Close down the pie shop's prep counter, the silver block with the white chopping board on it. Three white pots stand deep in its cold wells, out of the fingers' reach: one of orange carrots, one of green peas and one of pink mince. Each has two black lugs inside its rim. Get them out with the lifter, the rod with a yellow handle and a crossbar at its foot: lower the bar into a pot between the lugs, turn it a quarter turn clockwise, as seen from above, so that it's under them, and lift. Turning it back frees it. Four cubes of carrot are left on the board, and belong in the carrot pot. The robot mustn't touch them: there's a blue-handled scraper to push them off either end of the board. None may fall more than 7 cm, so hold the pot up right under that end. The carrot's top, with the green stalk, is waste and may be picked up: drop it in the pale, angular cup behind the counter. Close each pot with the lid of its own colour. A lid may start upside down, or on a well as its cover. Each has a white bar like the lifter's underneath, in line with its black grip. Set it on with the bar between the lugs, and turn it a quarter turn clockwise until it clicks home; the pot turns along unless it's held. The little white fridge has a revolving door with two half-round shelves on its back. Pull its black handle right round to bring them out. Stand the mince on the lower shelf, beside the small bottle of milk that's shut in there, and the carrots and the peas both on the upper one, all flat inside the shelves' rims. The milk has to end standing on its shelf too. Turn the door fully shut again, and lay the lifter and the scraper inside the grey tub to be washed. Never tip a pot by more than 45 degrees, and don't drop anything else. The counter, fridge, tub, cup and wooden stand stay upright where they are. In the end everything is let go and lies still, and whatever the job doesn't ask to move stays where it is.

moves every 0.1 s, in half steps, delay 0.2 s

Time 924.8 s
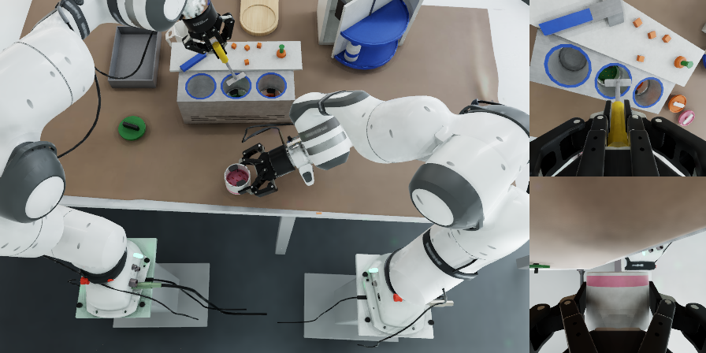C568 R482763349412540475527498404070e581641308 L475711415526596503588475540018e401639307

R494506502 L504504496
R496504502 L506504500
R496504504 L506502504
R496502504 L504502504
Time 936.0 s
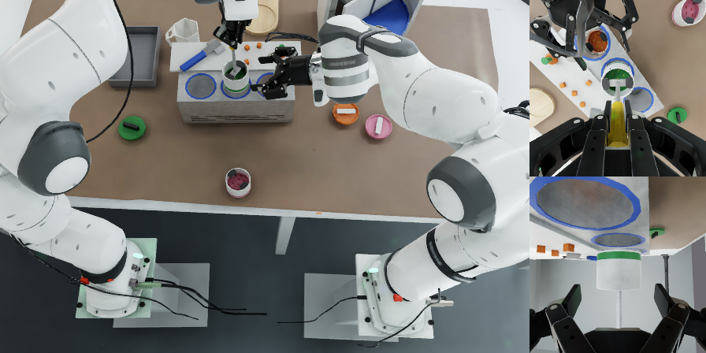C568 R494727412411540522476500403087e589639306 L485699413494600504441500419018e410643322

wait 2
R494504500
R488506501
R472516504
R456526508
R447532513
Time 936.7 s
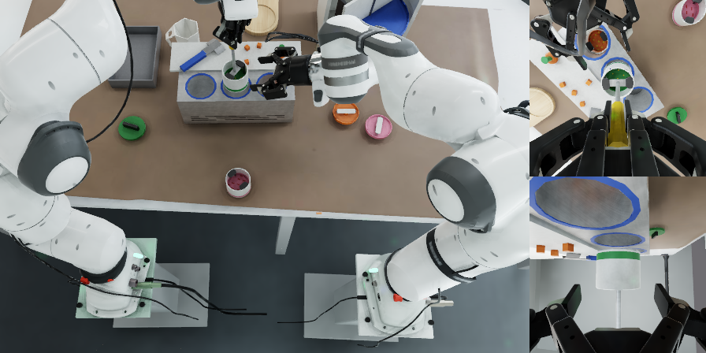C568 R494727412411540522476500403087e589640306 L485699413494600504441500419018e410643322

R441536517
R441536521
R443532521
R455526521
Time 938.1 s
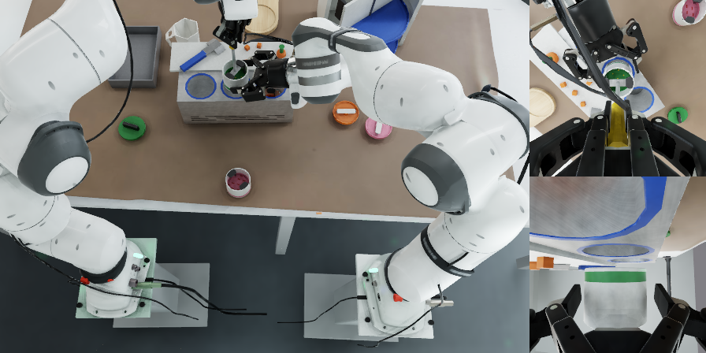C568 R480734415411540522476500403087e581643315 L485699413494600504440500420018e410643322

R498502502500502498460
R500500500500500500460
R500498498500500500460
R500498500500500500460
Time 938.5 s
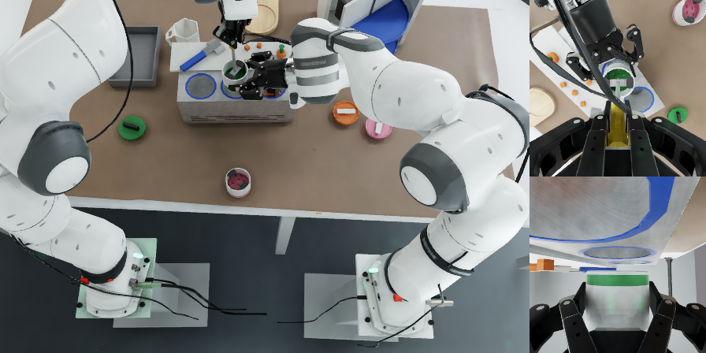C568 R480735415412541522475500403071e580643315 L485699413494600504440500420018e410643322

R500498500500500500460
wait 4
L500502498500488500490
L500504498502474498490
L500508498504436498490
L500512498506404496490
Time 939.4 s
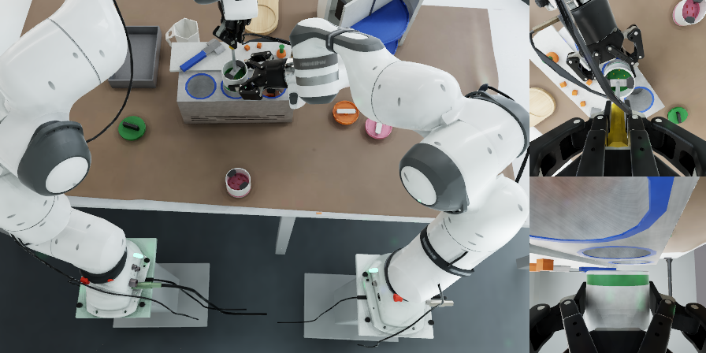C568 R480735415412541522475500403070e580643315 L485699413494600504442500419018e410643322

L500514498508378496490
L500514496508364494490
L500510496510356493490
L500506494510354493490
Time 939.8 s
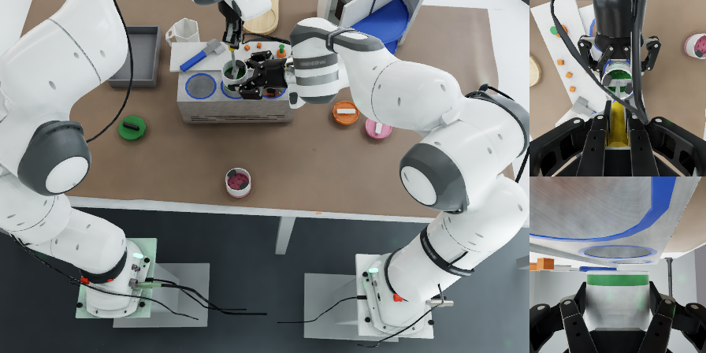C568 R480735415412541523475500403070e580643315 L485700414494600504486503401018e410643322

L500504492508368494490
L500502492508380496490
L498502492506412496490
L498500492504436498490
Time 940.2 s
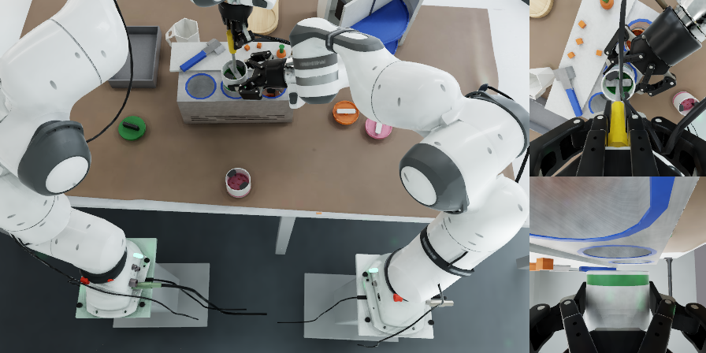C568 R480735415412541522475500403070e580643315 L485701414494600504554507416018e410643322

L497496490502462500490
L499490490500478500490
L499474490500488500490
L499460490500492500490
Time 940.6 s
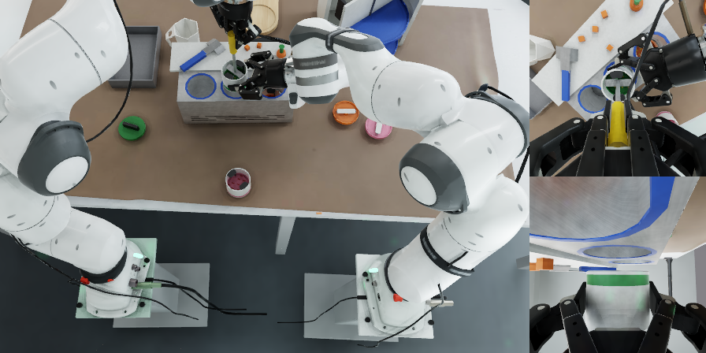C568 R480735415412541522475500403070e580643315 L485701414494600505577507437018e409643322

L501440490498492500490
L501428490498492502490
L504434492498492502490
L506446494498494502490
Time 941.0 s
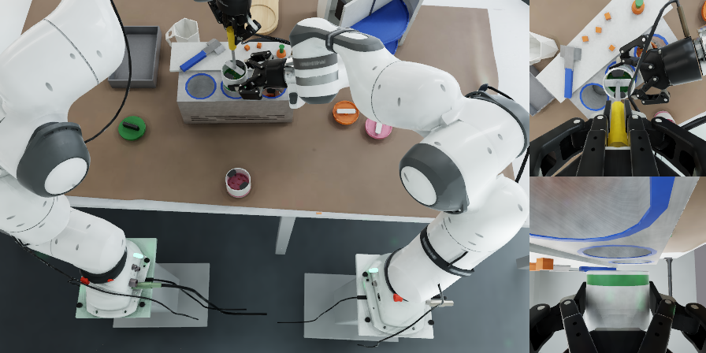C568 R480735415412541522475500403070e580643315 L485697414495600506578508438018e409643321

R493492484 L506470498496494502490
R484486471 L506488500496494502490
R472480433 L508498502496494502490
R464474402 L508504502496494502490
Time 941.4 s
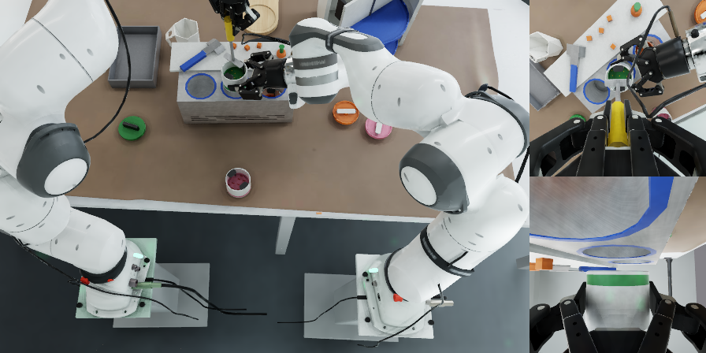C568 R479735415411541522476500403070e580643315 L484687413495600506578508438018e409643321

R483496369 L508504502496494502490
R505520347 L508502502496494502490
R544556359 L514510505496488498490
R573580378 L518518507496484494490
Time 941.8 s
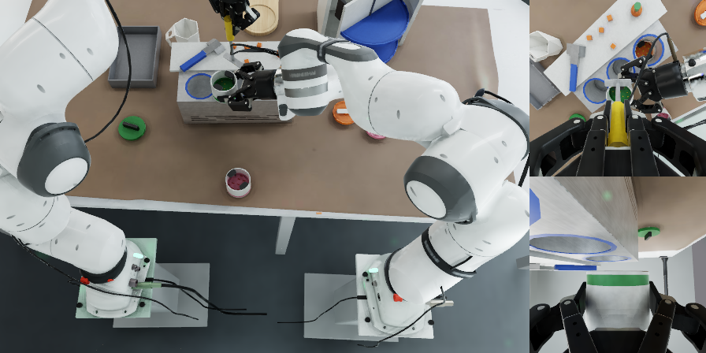C568 R472734403411541522475498403070e581642310 L484687413495600505579507439018e410643322

R593596411 L535544512489466483490
R598600432 L551568517484450469490
R594590457 L565588520478438461490
R587580473502500506490 L565602522474432459490
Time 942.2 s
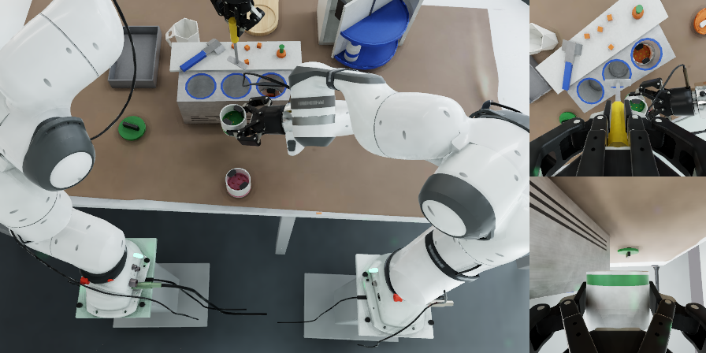C568 R479746387412543522475499403070e584640305 L486690413496600503584505446018e411644324

R565560486502500506490 L553600517476438463490
R546546493502500506490 L543590512478446469490
R524526499504500506490 L522562503485462479490
R510512499 L508538496491476486490
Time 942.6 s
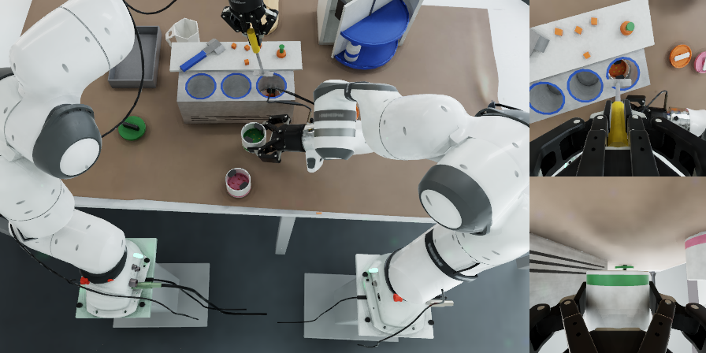C568 R493761381412543521476498403070e585640306 L498705418518598492596481479018e411646329

L498514494497486490490
L496500494500492492490
L494496492500494494490
L492494492500494494490
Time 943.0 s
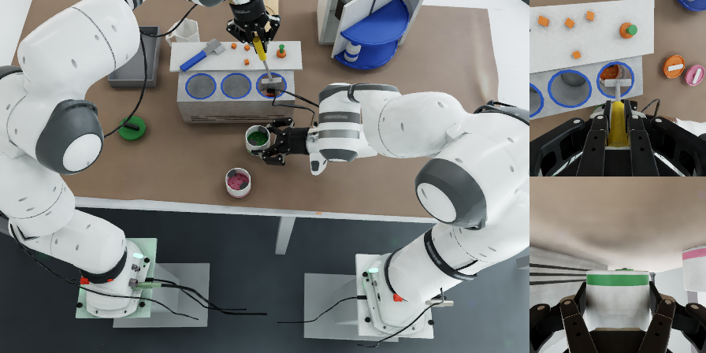C568 R495764380412542521476499403070e584641308 L501712419523597490596476490018e412646331

L492494492500494494490
L492494492500496494490
L490496493500496496490
L489498491
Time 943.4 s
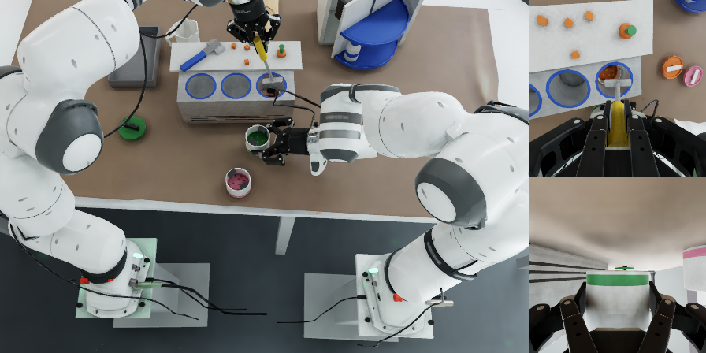C568 R495763380411541522476500403070e584641308 L502712419524596490596475491018e411646331

L494498492
L500500494
hold
hold
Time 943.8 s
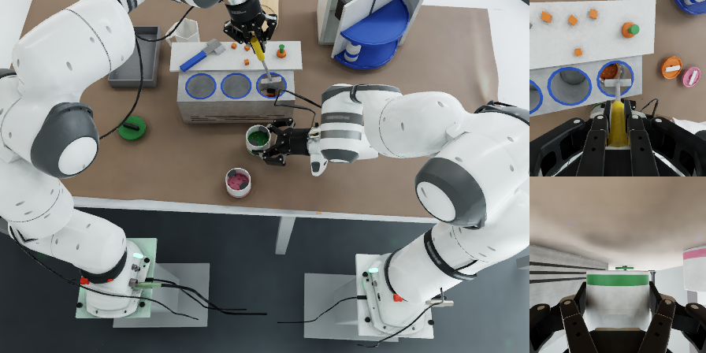C568 R495763380411540522476500403070e584641308 L500712418526596490596473494018e410645329

L502502504
L502502504
L502500504
L502500504
L502500504
L502500504
L502500504
L502500504
R498506500 L502506504
R498512500 L502512504
R498524500 L502526504
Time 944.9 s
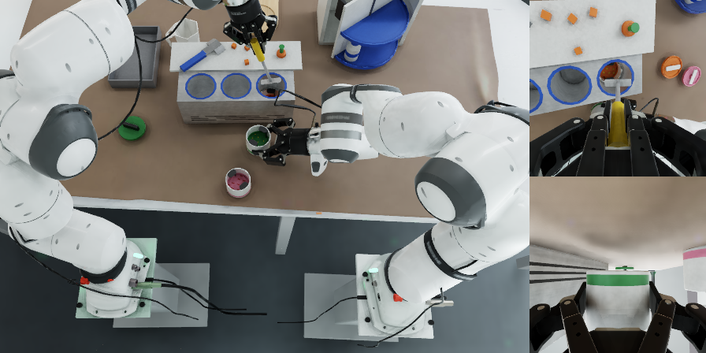C568 R495763380411540522476500403070e584641308 L500712418526596490596473493018e410645328

R498534500500500498490 L502540502500502498490
R498538502 L504556500
R498538504 L506566498
R496528506 L510566495
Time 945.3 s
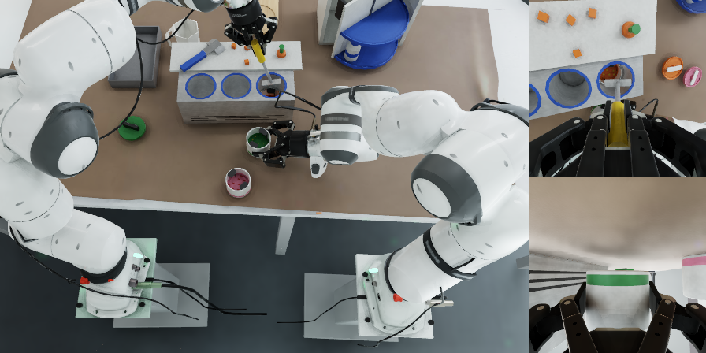C568 R496767380411541522475500403070e583641310 L500715418526596490596473493018e410645329

R496520508 L516564495
R494510508 L514558495
R496504508 L512554495
R496502506502500500517 L502546496
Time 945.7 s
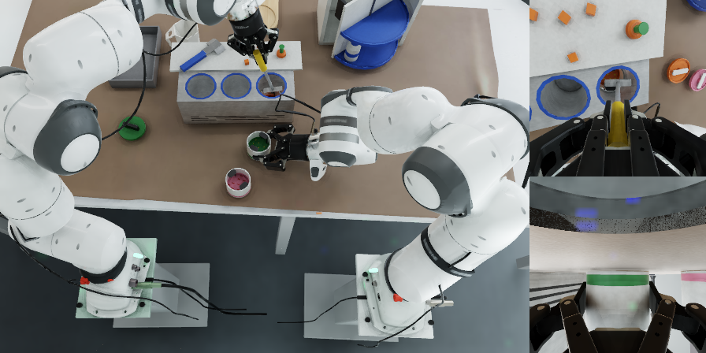C568 R496771380412541522476499403070e581643314 L501723419527596490596472493018e411646330

R498502504502500500517 L496540494
R498502504500500500517 L486530495
R498502504500500498514 L476522495
R498502504 L478516497500502504490
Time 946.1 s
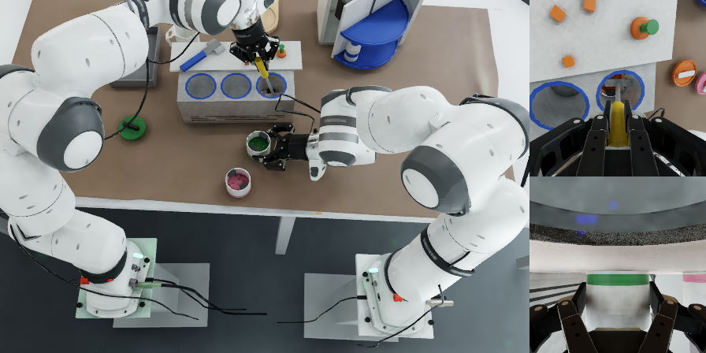C568 R495771380411541522476500403080e581643314 L502731418527596489596472493018e411647332

R500504502 L480514497500500506490
R506502500 L494512494503500512490
R514498497 L504514494503500516490
R530486492 L514514491507500524490
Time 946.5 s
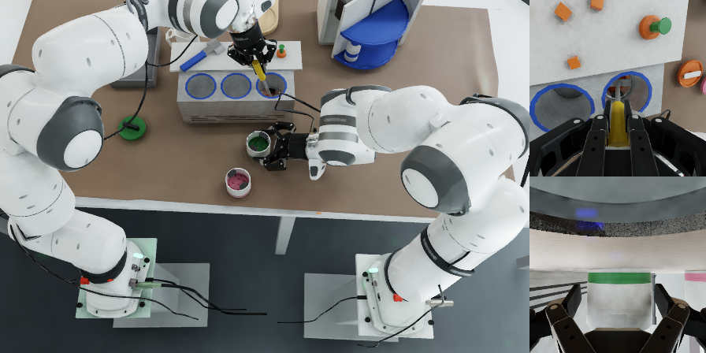C568 R495771381411540523475500403087e581643314 L501734419527596489596473493018e411647332

R545474485 L521512489508498528490
R559460477 L526504491507498526490
R564450470 L524500495507498524490
R560442467 L516498501507496522490
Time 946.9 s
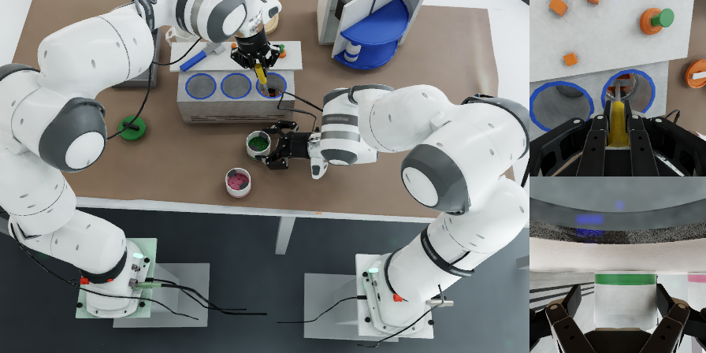C568 R498771382412541523475501403087e581643314 L502736417519598491598480491018e413647332

R552442465 L512498503507496520490
R544450465 L508500504507496516490
R538458466 L508500504507496516490
R532466470 L508500502507496516490
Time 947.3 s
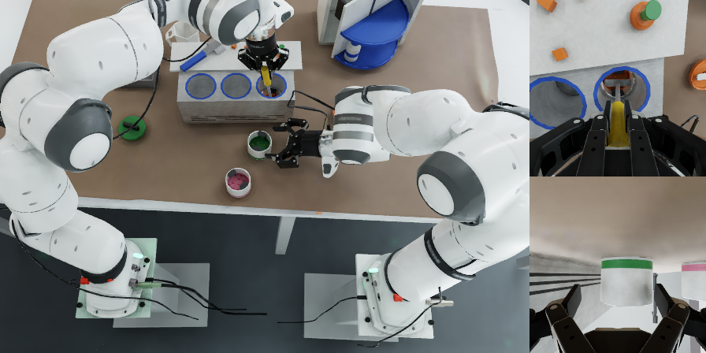C568 R504767381412541524474501403087e586641309 L505736415513599494599487490018e415648333

R530470470 L510498501507496518490
R529472472 L510496501507496518490
R527472474 L510496503507496516490
R523476475 L508498504507496516490
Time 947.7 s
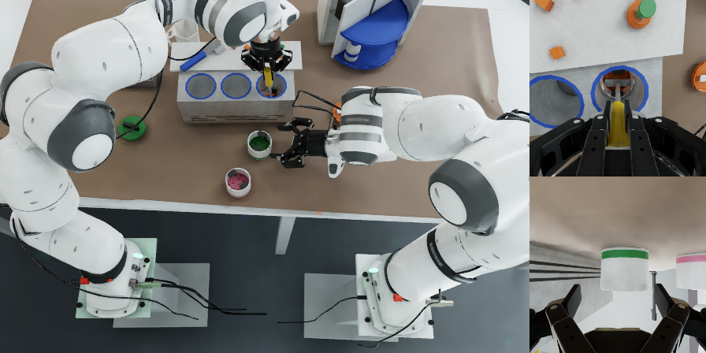C568 R507763380412540524475501403087e589639305 L506736415509600496599491490018e416649334

R519478477 L508498504507496516490
R517482477 L506498506507496514490
R517484477 L504498506505496510490
R515484477 L500498506504496508490
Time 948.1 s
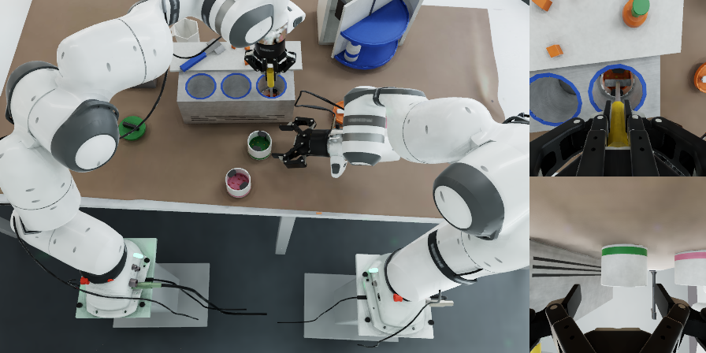C568 R509762380412540524475501403087e591639303 L508735414504600497599496490018e418650335

R515484479 L500498506504496508490
R513482483 L500498506504496508490
R509480489 L500498506504496508490
R504486494 L500500506502496508490
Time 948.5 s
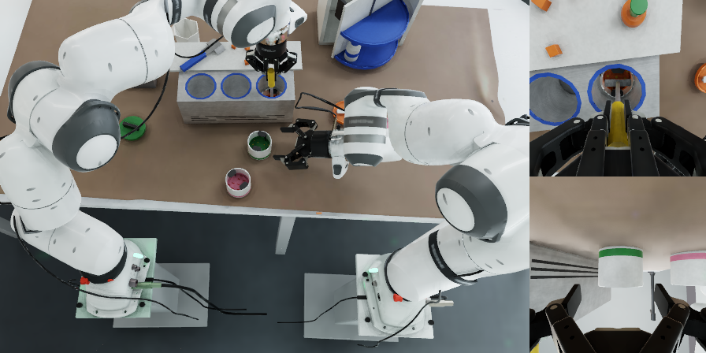C568 R510762378412542522475500403087e592638302 L508735414503600498599497490018e418650335

R500492498 L500500506
L498500506
R498504502 L498500504
R496506502 L496500502
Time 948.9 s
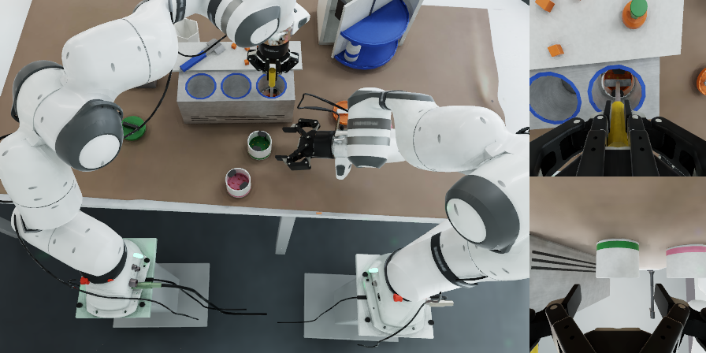C568 R511759377412541523475500403087e594638298 L508735414500600499600500492018e419651335

R496506502
R496506502
R496506502
R496506502
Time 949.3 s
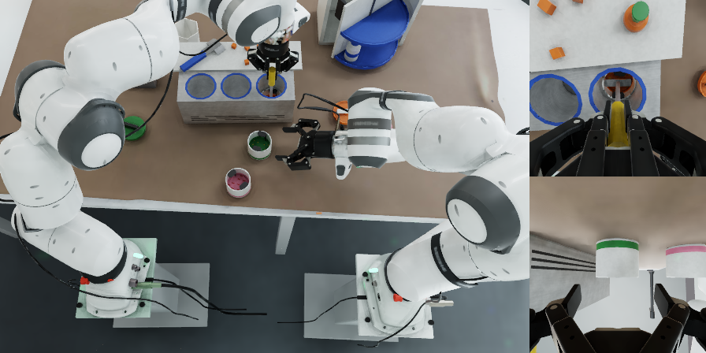C568 R511759376412541523475500403087e594638298 L508735415499600499600500492018e420651336

R496506502
R496506502
R504494508500498500500 L498498498502514500490
R513480511 L498498498502526498490
R538440532500492500500 L498498498500564498490
R559402549500490502500 L498498498500596498490
R570364574502488504500 L498498498500620498490
R573344582504488508500 L498498500500632498490
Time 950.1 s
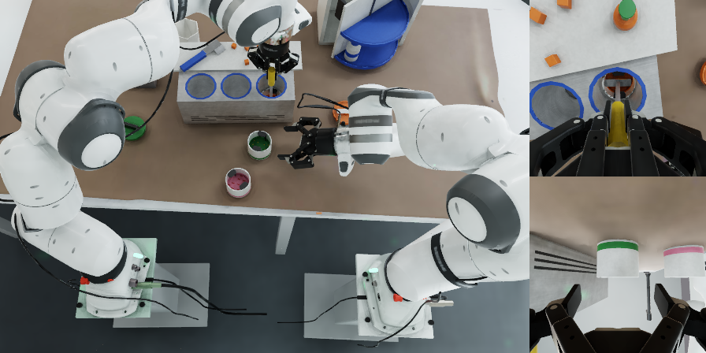C568 R514758378412544518479499402087e595638297 L508735415499600499597501474018e420651336

R561342597504484508500 L496500500500640498490
R548352609502480506500 L494502500498646498490
R521386621500478506500 L494504500498646498490
R499418630500476504500 L496506500498644498490
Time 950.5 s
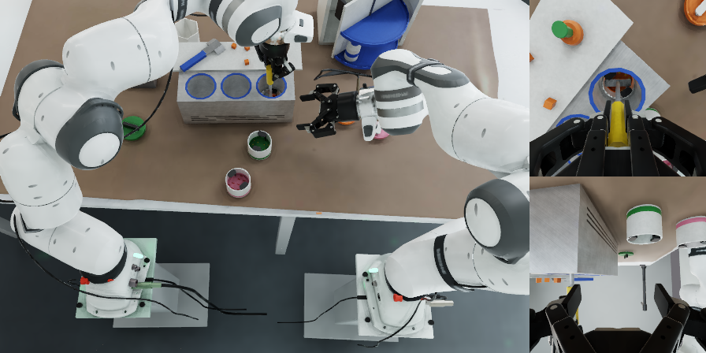C568 R525737392410543512487500401087e601637292 L509735415499600500559501419018e419651336

R471476618498478502500 L498508500498644498490
R450518605496480500500 L498508498498648498490
R448540571496486500500 L500508498498642498490
R454540543498490500500 L500508498498634498490
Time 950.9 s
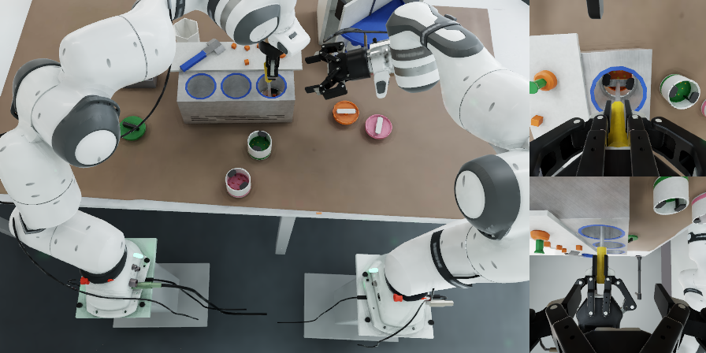C568 R526722408409540504496501400087e599638301 L508734415499600500487500401018e418651337

R467520520500494502500 L498506500498620498490
R478498507502496504500 L500506500498608498490
R486486505504498506500 L500506500498580498490
R490484503504498506500 L500506500498558498490
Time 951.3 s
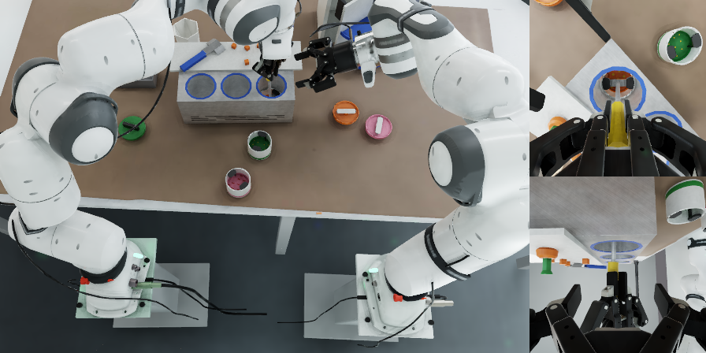C568 R521729415410543499501498400087e593641313 L508734415499600500427499431018e417651338

R490486501504498506500 L500502500498534498490
R490486501502498506500 L500496500498520498490
R492488500502498506500 L502476498502514500490
R492492500 L506458494506512500490
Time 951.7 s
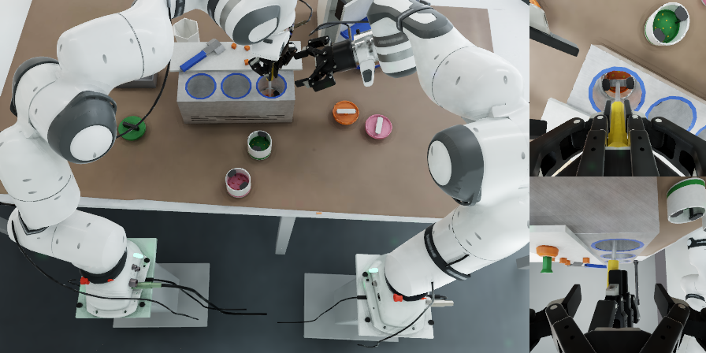C568 R520729415409542498501498400087e593641313 L508735415499600500412499453018e417651339

R496496502 L507434490510514501490
L505416486512516503490
L501398486510518503490
L499390488508520502490
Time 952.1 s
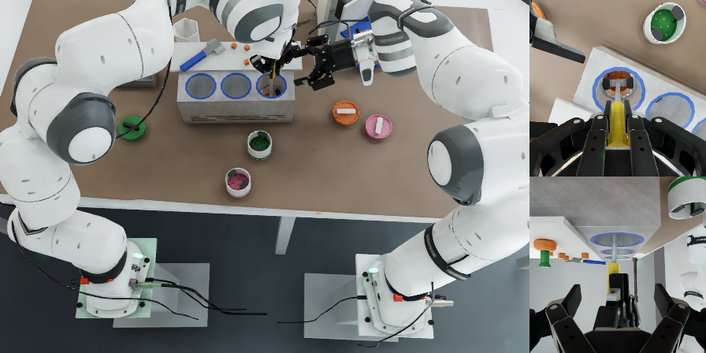C568 R520727415409541498502499400087e593641313 L509730414498600503410499457018e417651338

L498390494504520500490
L498394498502520500490
L500402500502520498490
L502406500500520498490
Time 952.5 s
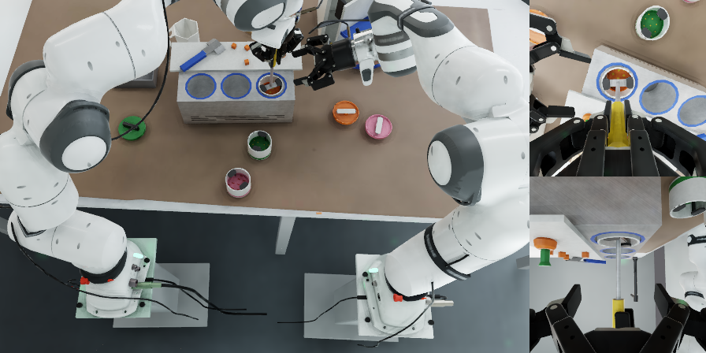C568 R519727415408540498502500400087e593641313 L509715413496600507407499463018e417649334

L504426500500518498490
L506444500500514498490
L508470502500512498490
L510486501500510498490
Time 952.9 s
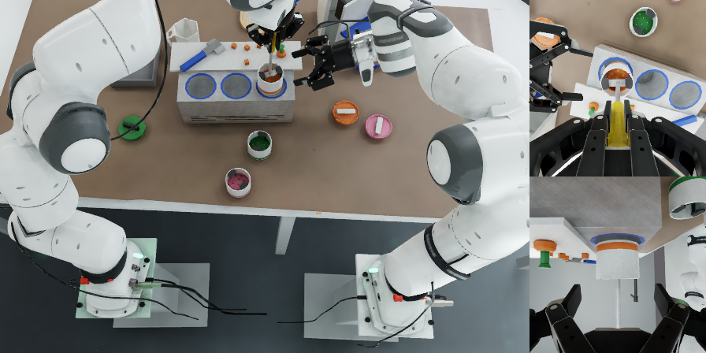C568 R519727415409540498502499400087e593641314 L508703413496600507405499468018e417649334

L510496501498510498490
L510500501498508498490
L510498501498508498490
L512498501498508498490
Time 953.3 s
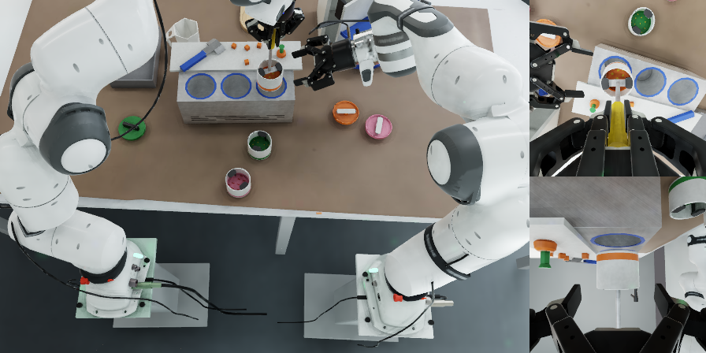C568 R520727415408540498502499400087e593641314 L507699412496600508405499470018e417649334

L510498501500506498490
L508498502
hold
hold
